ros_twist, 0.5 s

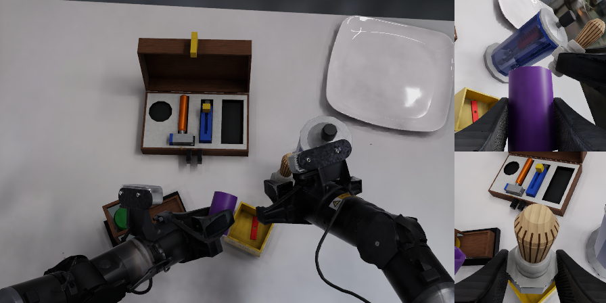R 292 -95 194, 50 52 -69, 45 -84 -30, 36. L 234 -2 192, 59 -68 -43, -26 -67 70, 34. Camera 8 -37 985, 38 3 -92, 8 -100 0

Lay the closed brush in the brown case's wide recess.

right_twist: {linear: {x: -0.017, y: 0.020, z: -0.024}, angular: {x: -0.23, y: -0.62, z: 0.19}}
right_gripper: {position: 0.000}
left_twist: {linear: {x: -0.017, y: 0.015, z: 0.061}, angular: {x: -0.14, y: 0.67, z: 0.18}}
left_gripper: {position: 0.000}
